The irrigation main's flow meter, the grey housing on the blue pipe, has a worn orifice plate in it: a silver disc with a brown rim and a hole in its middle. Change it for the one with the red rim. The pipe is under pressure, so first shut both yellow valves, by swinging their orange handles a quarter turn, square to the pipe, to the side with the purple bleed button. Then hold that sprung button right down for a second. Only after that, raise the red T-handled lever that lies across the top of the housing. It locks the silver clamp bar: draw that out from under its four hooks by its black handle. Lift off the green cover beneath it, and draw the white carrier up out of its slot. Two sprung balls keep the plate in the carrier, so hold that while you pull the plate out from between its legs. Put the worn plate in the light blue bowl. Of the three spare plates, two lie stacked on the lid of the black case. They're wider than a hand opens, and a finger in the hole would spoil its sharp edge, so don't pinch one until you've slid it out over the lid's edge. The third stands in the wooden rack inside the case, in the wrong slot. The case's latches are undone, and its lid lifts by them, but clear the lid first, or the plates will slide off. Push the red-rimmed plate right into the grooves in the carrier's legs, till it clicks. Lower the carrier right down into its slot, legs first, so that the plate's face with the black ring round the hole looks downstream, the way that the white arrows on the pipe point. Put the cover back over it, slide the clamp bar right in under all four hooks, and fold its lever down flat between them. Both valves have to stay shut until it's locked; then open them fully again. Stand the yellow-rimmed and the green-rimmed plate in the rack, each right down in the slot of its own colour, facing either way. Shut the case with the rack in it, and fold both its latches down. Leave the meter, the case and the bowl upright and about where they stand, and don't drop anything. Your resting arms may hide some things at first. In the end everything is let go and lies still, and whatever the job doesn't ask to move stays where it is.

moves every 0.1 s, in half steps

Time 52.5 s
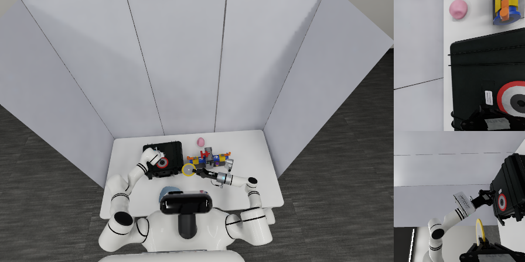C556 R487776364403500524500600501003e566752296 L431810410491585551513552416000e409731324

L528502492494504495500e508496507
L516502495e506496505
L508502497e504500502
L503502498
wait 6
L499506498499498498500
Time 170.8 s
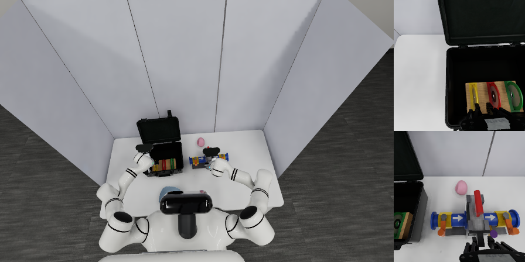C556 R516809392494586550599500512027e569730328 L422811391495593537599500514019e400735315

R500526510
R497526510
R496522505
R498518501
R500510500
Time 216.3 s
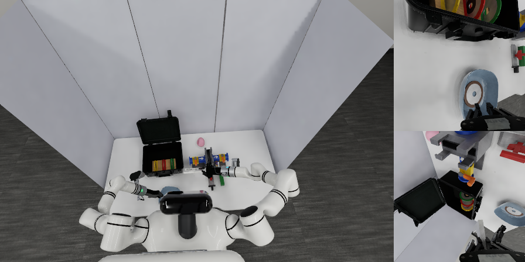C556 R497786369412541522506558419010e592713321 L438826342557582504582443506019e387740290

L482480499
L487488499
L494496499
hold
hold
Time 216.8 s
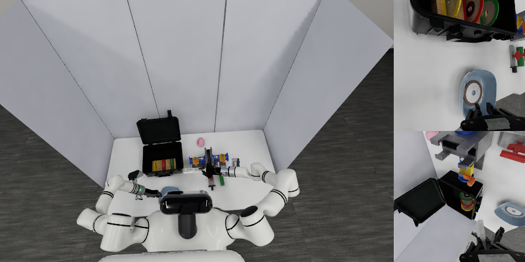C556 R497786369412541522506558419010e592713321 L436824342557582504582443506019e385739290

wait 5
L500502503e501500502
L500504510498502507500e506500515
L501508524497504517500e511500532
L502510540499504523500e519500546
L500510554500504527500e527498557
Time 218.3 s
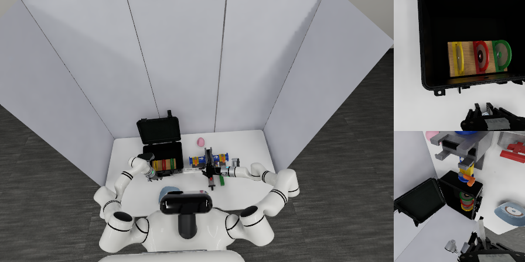C556 R497786369412541522506558419010e592713321 L433822373514598514598484509019e398736313

L511444616530494530500e550480558
L516436607531494525500e545480549
L519438590527494520500e541482539
L520450567521496512500e533486528
L514468539513498508500e519492516
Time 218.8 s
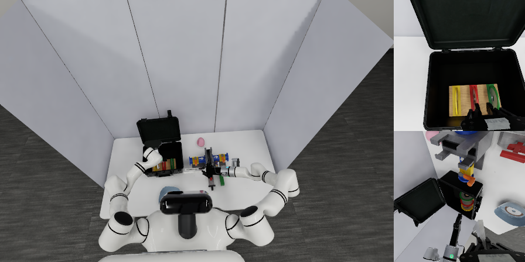C556 R497786369412541522506558419010e592713321 L436807396496593536599499515019e407731323

L505488514e510496507
L504498502
hold
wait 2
L503512500
L502524499
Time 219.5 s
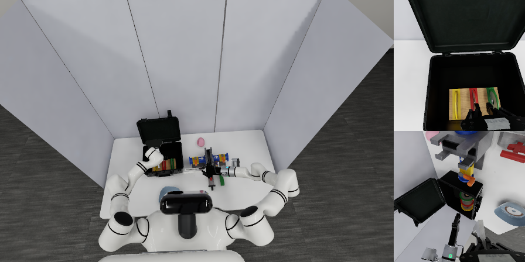C556 R497786369412541522506558419010e592713321 L436808397494593537599500515019e409731324

L502528499
L499528498
L500528500
L500528497
L502528499
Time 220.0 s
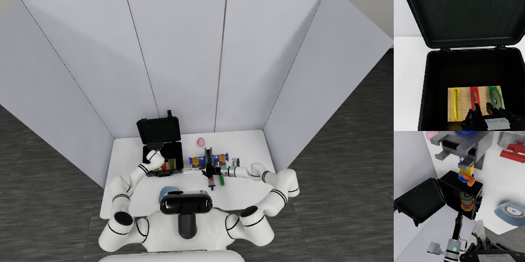C556 R497786369412541522506558419010e592713321 L436815397494593537599500515019e410734322

L502528499
L500526500
L499526498
L499528498
L502528499
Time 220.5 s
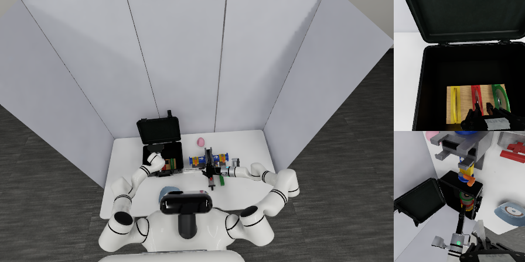C556 R497786369412541522506558419010e592713321 L436822397494593537599500515019e413735322

L502528499
L502528499
L502522499
L502516499
L501508502
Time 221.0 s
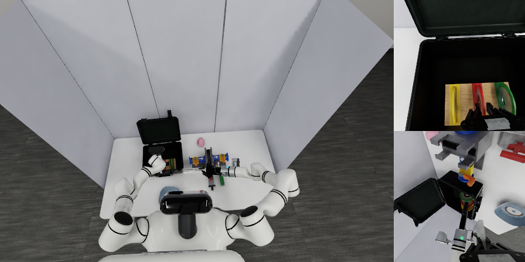C556 R497786369412541522506558419010e592713321 L436827396494593537599500515019e415737321

hold
L503500500500502500480
L503500500499502498480
L502500499499500498491
hold
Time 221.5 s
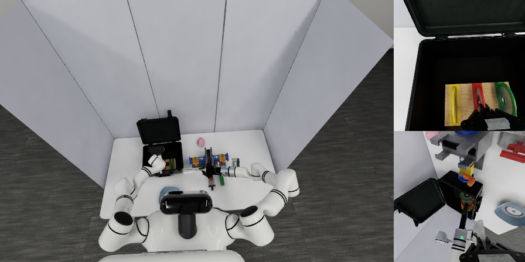C556 R497786369412541522506558419010e592713321 L436827396495593537599500515003e415737321

hold
hold
L500492500
L500482500
L500476503
L498474501
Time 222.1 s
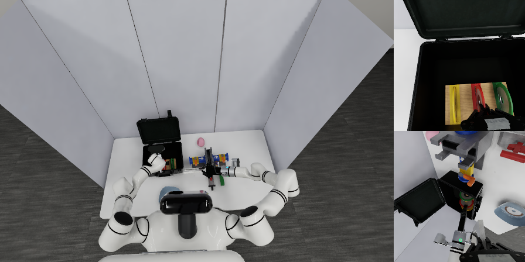C556 R497786369412541522506558419010e592713321 L436824396495593537599500514003e414736321

L498474501
L497476502
L497476502
L497476502
L497474502
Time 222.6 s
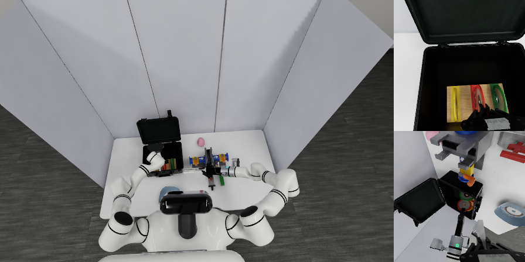C556 R497786369412541522506558419010e592713321 L436818396495593536599500514003e411734322

L498474501
L498484504
L497494502
hold
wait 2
L499486498499496498497e494494502
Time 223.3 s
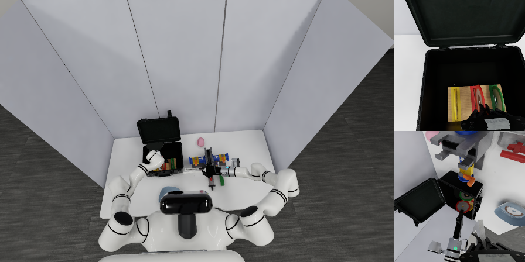C556 R497786369412541522506558419010e592713321 L436815396495593536599499515003e410732323

L502454489493488490497e481476511
L511412477486482481497e467452522
L514380462482482479498e460436527
L517370448481488481498e461430524
L513386443483494487498e469436518
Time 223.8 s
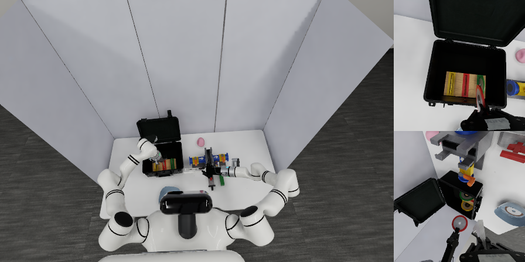C556 R497786369412541522506558419010e592713321 L440790386506597523595487529003e402721327

L505426459489498495497e481456511
L500470483e494480505
L500494497
hold
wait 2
L505510486492498493498e498508497
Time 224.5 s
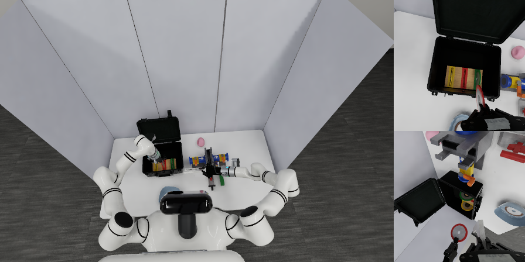C556 R497786369412541522506558419010e592713321 L441784382508598519594486530003e400718328

L523534453475490473497e494530482
L552556415458480446498e489558461
L576554394448472422497e486580441
L592526405449460403497e492590424
L584490439456446396498e498588412
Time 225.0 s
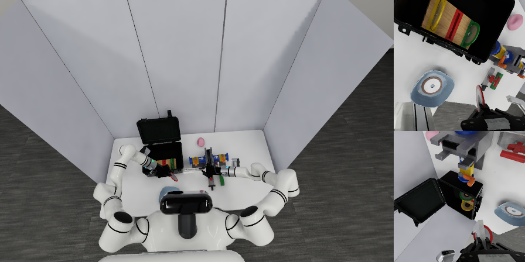C556 R497786369412541522506558419010e592713321 L457792363565576494563451561003e398733316

L553462481468438395497e503578409
L512454516480434408498e509564414
L481462529488440432497e512546429
L477478522493460460498e510528456
L487492509498484484498e505510484
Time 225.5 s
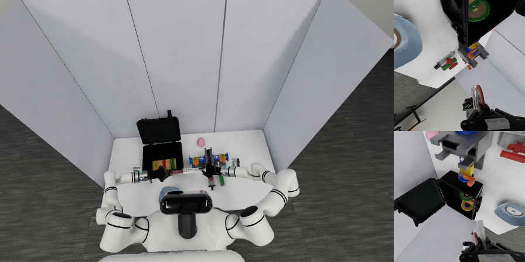C556 R497786369412541522506558419010e592713321 L458784365593526525495442581003e400746298

hold
hold
hold
hold
L511500502
L518500501
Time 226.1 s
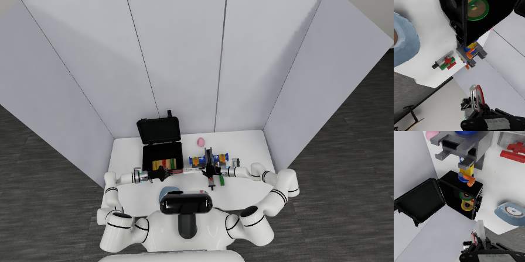C556 R497786369412541522506558419010e592713321 L459783366594524525493442581003e400746298

L516502501
L513502501
L516502501
L514502499
L512504499
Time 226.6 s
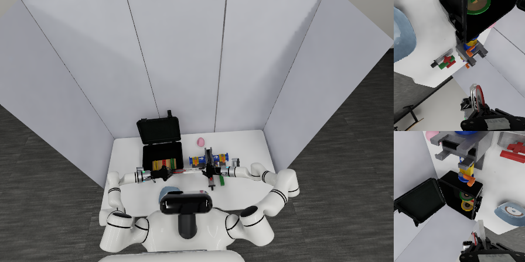C556 R497786369412541522506558419010e592713321 L463783366594524525493441581003e402748297

L510502500
L510502500
L507502500
L507504500
L507502500
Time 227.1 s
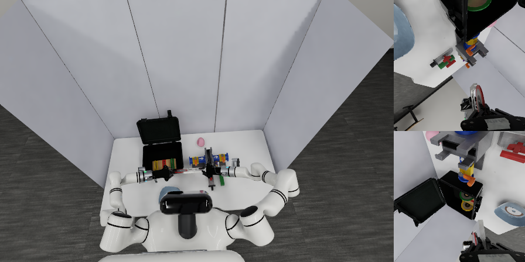C556 R497786369412541522506558419010e592713321 L465783366594524525493442581003e404748297

L507502500
L506502501
L504502499
L504502499
L506502501
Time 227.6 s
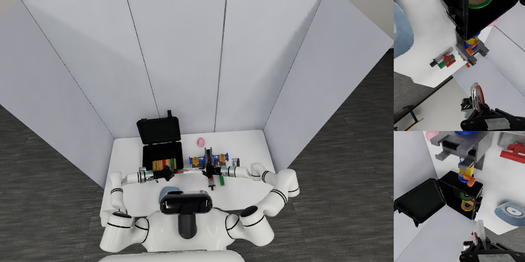C556 R498786369412541522506558419010e592713321 L467783366594524525493442581003e404749296

L506502501
L504502499
L504502499
L506502501
L506502501
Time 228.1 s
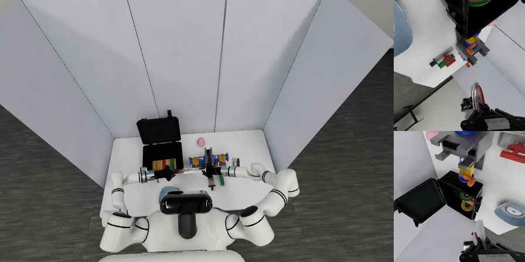C556 R498786369412541522506558419010e592713321 L468783366594524525493442581003e405749296

L504502499e492498499
L504500499e490496497
L500500503
hold
hold
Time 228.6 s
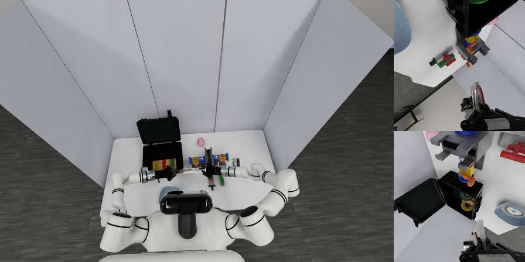C556 R498786369412541522506558419010e592713321 L469783366594524525493442581003e404749296

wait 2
L508502501
L518500501
L527498500
L526500501
L526500501
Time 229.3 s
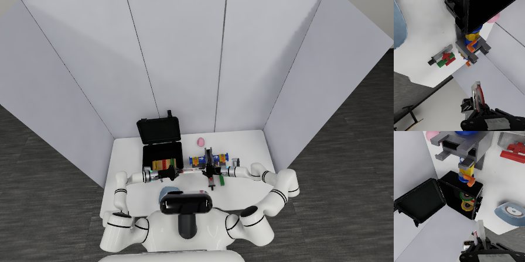C556 R498786369412541523506558419010e592713321 L474783367594525525493442581003e406750295

L524500499
L524500499
L529498499
L524498499e496500498
L519498499e492498499
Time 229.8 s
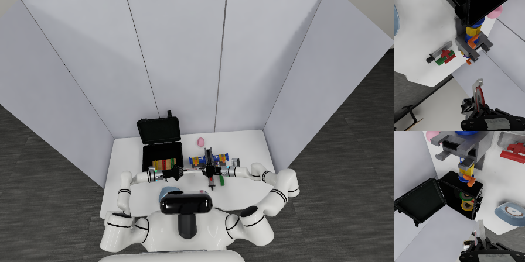C556 R498786369412541522506558419010e592713321 L480783367594525525493442581003e408751295

L510500500
L510500500
L507500500
hold
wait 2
L502500499499500498520
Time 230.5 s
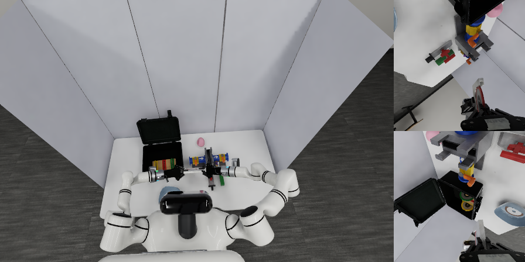C556 R498786369412541522506558419010e592713321 L481783367594525525493442581004e408751294

L502500499500500500520
L500500500500500500515
hold
hold
hold
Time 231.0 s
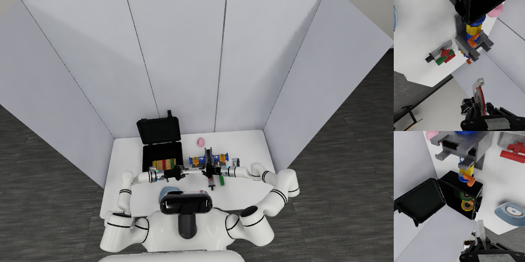C556 R497786369412541522506558419010e592713321 L482783367594524525493442581021e408751294

hold
L490500500
L480500500
L483500500
L484500499
L482502499e481492501
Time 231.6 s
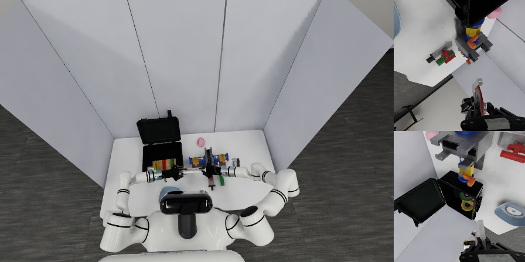C556 R497786369412541522506558419010e592713321 L478783367594524525493442581021e406750294

L480502500e478490501
L483502500
L484500499
L484500499
L486500501
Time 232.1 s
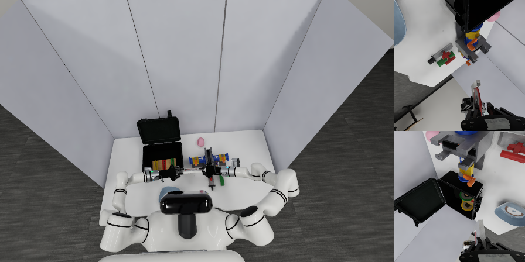C556 R497786369412541522506558419010e592713321 L474783366594524525493442581021e403749295

L484494499498500501512
L482486499500500500512
L478482501500500500518
L477484499500500500512
L487490499501500502506
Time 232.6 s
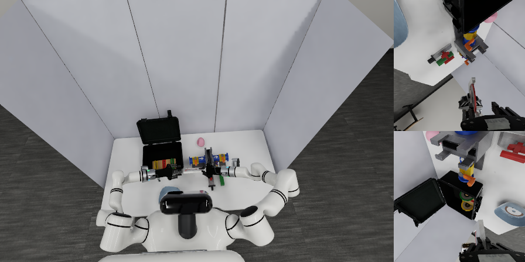C556 R497786369412541522506558419010e592713321 L470779366594524525493442581043e400748295

L494498499
hold
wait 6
R500500503e498500501
R499500513503502498491e498500504
R498500528511502495491e495498506
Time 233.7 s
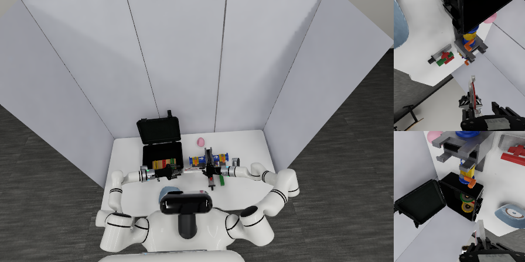C556 R498786371412542524507559420010e592713321 L470779366594525525494442581043e400748294

R496496542517502493491e493498510
R496496555523504491491e489496513
R500496564526506488491e489496515
R500496572527506485491e486494518
R502494580529506482491e484492519
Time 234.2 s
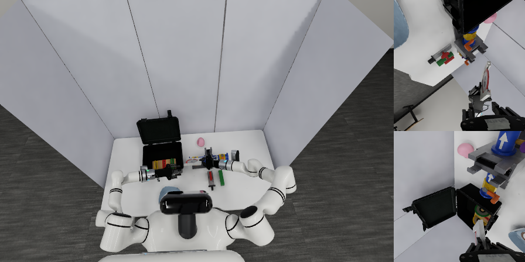C556 R498786386419545537512575435010e589712325 L470779366594525525494442581043e400748294

R503490585531506478491e481492521
R505490585533506474491e481490521
R509492583532506472491e478490524
R508490578530504470491e476490525
R510490577528502467491e473488525
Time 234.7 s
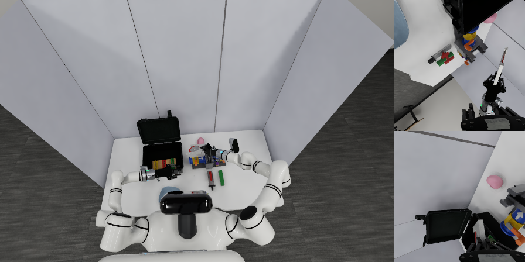C556 R501785408434552554532585458010e584709330 L470779366594525525494442581043e400748294

R514492574526502464491e472488526
R516492565526500461491e472486523
R516494555522498459491e472486523
R514496547518496457491e469484522
R514496537512496459491e468486521
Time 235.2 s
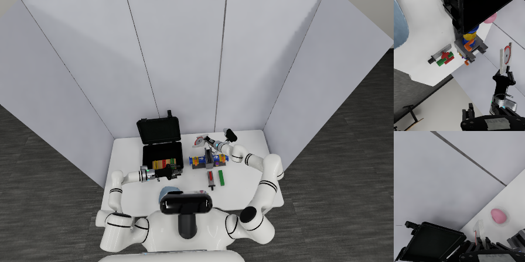C556 R507784422454561564565573477010e577706336 L470779366594525525494442581043e400748294

R513500525508494460491e470486520
R515500517506492458491e469484518
R512500506502488459491e469482518
R508502497499486458491e467482516
R507502490497486462491e469484515
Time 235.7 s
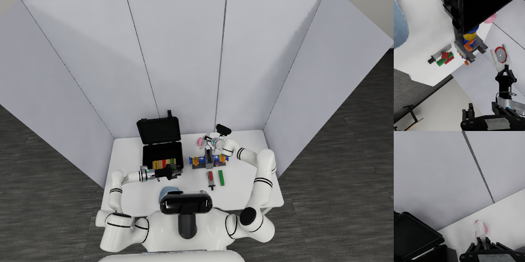C556 R511786424474574562590542487010e569702341 L470779366594525525494442581043e400748294

R505502484496484464491e472484513
R506500478492484466491e471484511
R504500475492482469491e473484510
R504500475490482473491e476486508
R504500475489484475491e478488507
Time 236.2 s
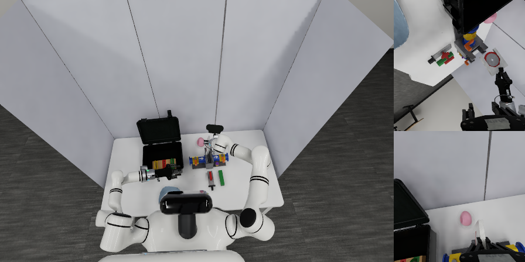C556 R513787417488584553599513502010e563698343 L470779366594525525494442581043e400748294

R503498473492486479491e480490507
R499498476493486483491e484490505
R500496480492488486491e485492503
R501496487496494491491e490494503
R501498494498498494491e494498502
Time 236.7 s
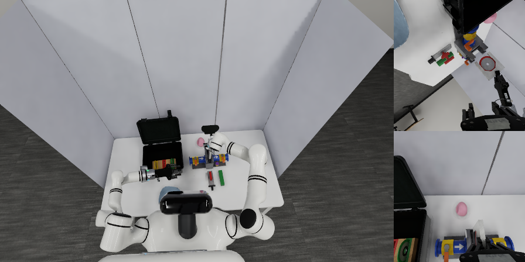C556 R514787412494588547599501511010e560696344 L470779366594525525494442581043e400748294

Re496500501
hold
hold
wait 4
R500508500
R499520498
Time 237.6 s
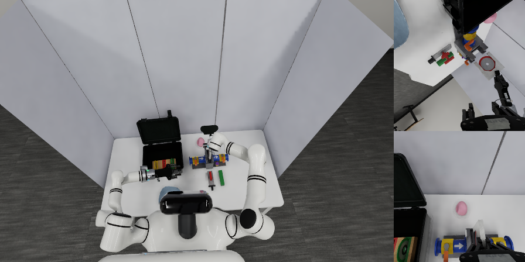C556 R513787411495588547599500512010e559697344 L470779366594525525494442581043e400748294

R500526497
R503528498
R502516499
R502516499
R503518500
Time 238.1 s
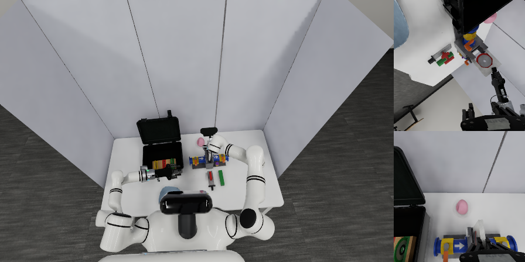C556 R513792411495588547599500512010e558699344 L470779366594525525494442581043e400748294

R503520498
R503516498
R502516499
R503516500
R503514500
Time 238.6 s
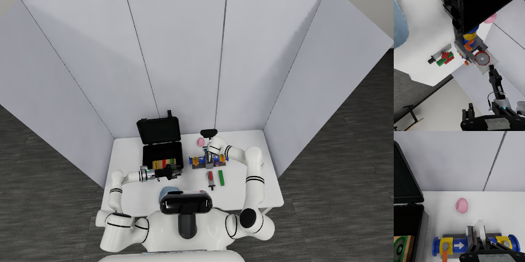C556 R513796411495588547599500512010e557702344 L470779366594525525494442581043e400748294

R503512500
R504512499
R503512498
R502512499
R503510500
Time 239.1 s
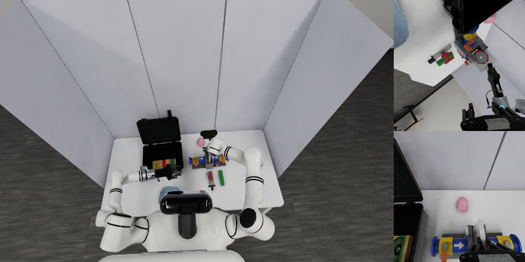C556 R513798411495588547599500512010e557703344 L470779366594525525494442581043e400748294

R503508500
R504506499
R502508499
R502508499
R502508499
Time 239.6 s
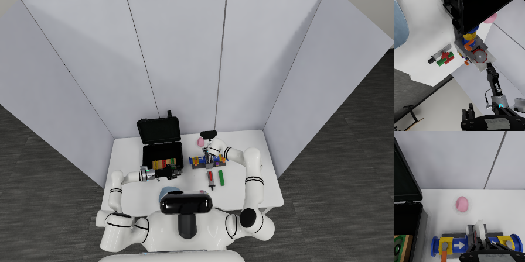C556 R513799411495588547599500512010e557704344 L470779366594525525494442581043e400748294

R503508500
R504508499
R504510499
R503510498
R505512496
